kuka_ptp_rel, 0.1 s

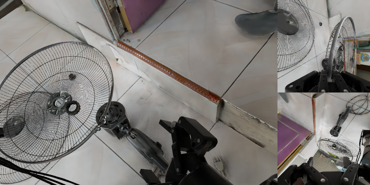R joints 155 -122 147 -175 -110 -27, 126 77 491, 64 60 -48, -75 38 -54, 88. L joints 156 -71 117 -105 -138 -141, 223 650 255, 55 -61 -57, 38 -42 82, 12. Camera -1 4 873, 51 25 -82, 13 -97 -21

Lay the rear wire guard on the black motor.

L: PTP_REL {A1 -2.03, A2 -2.61, A3 2.65, A4 -1.15, A5 -0.51, A6 -1.48}
L: GRIP(0.3)
